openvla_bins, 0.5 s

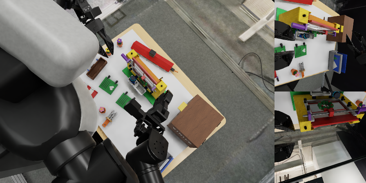R 126 8 916, 35 -61 71, 60 -44 -67, 27. L -131 -174 974, 46 79 41, -75 59 -30, 23. Camera 1142, 0 -25 -97

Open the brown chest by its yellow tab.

145 161 149 144 196 139 83 128 128 128 128 128 128 64
